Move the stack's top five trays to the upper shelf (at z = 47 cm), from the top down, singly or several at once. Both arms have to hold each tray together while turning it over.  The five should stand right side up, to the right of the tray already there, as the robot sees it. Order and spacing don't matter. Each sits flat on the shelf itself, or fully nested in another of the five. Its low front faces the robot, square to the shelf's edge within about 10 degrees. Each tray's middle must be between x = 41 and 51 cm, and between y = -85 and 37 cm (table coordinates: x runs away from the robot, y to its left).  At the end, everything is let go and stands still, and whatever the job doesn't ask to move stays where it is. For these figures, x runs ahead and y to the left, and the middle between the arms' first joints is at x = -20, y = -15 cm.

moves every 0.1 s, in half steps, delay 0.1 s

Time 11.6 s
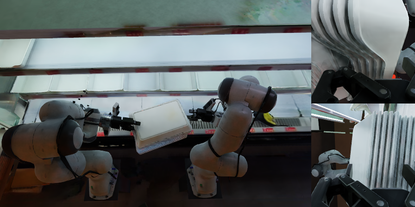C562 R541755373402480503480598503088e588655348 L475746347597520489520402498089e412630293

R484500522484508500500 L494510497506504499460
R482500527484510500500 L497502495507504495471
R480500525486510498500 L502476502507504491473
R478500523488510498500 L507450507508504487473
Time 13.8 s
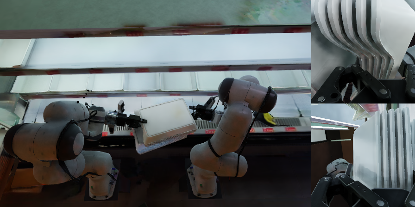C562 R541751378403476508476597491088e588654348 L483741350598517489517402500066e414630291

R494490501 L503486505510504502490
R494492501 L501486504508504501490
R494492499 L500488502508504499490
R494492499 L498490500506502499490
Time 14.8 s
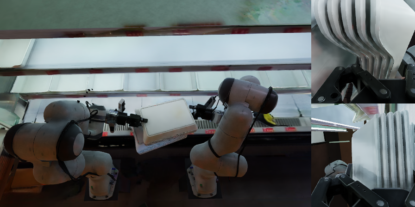C562 R541751379403478510477597492088e588653347 L484741351598518489518402497066e414630291

R493492495 L498490498
R493492495 L498490498
R495492495 L498490498
R495494495 L498492498
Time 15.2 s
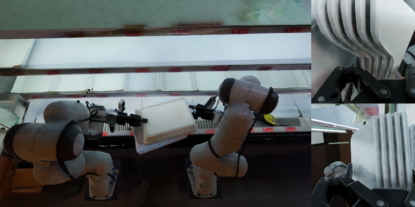C562 R541751379403479511478597492088e587652346 L484741351598518489518402495066e414630291

R495494495 L498492498
R495494495 L498494498
R495494495 L498496498
R494494497 L499496496
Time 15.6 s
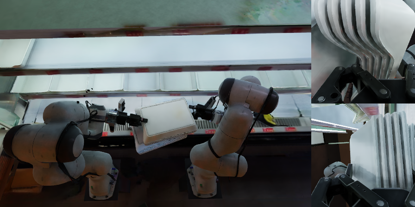C562 R541751378403479511478597492088e587652345 L484740351598518488518402494066e414630290

R494494497 L499496496
R494494497 L499498496
R496436499504498503500 L504460501495500493490
R497380504508500503500 L509424505494498487490
R498338502508500501500 L509392507493498483490
R494308499510498502500 L509370509489496478490
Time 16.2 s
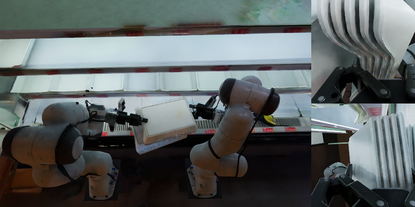C562 R541747379403480511479597492089e586649342 L484737350598517487516402492065e414630287

R489324480510494502500 L505380509485500481490
R485354463512488502500 L501400504482504483490
R482398434511478508500 L495434503481512489490
R483430412510470514500 L493460507479516493490
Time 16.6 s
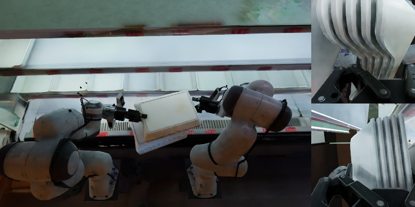C562 R542728379402482511482598496089e583637324 L485723350598511485509401490065e413631277

R487450401509462518500 L491476517479520495490
R492452397510460524500 L494480525477522494490
R493452404513462522500 L497484534475522494490
R495452412513464522500 L500488538473520494490
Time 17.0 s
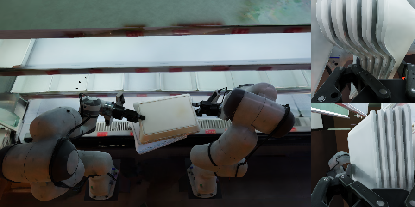C562 R541726367402482497482598497089e582636319 L482720346595512473509401488065e412631277

R496456435511472520500 L504492541473514494490
R498460451509476518500 L508494542471508493490
R495470467506482511500 L510500540473502494490
R494478477505486505500 L511502536477498494490
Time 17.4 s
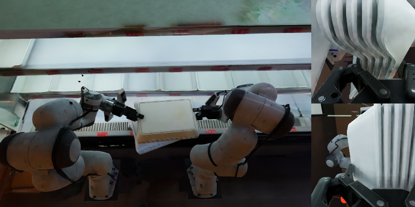C562 R541725359403481487481598499089e582636319 L481719347592512464509401490065e412630285

R491484480504488499487 L511506532478496497490
R489490482505488495487 L510506530480494497490
R493492483503488492487 L508506530480494497490
R495496483504488490488 L504506529482494497490
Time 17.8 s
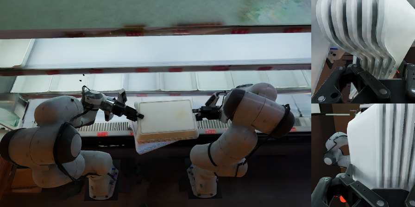C562 R540726359402482487482598498088e582636319 L480720347592511463509401492065e412630288

R496496485504488490488 L506504529482494497490
R496494485505488493488 L505502531482494497490
R498492486505488493490 L507500531482494497490
R498492486505486493490 L507498531482494497490
